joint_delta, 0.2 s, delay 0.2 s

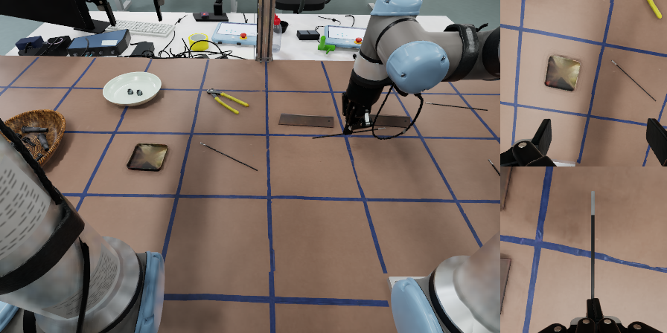R joints 94 -84 121 -132 -91 83, 463 -213 105, 6 -2 -100, -98 -19 -5, 2. L joints -84 -88 -88 -95 88 -5, 481 277 362, -1 -4 -100, 19 -98 4, 88. Camera -90 41 591, 65 1 -76, 2 -100 1

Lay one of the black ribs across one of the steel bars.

R549577442465497172498 L500500500500500500501
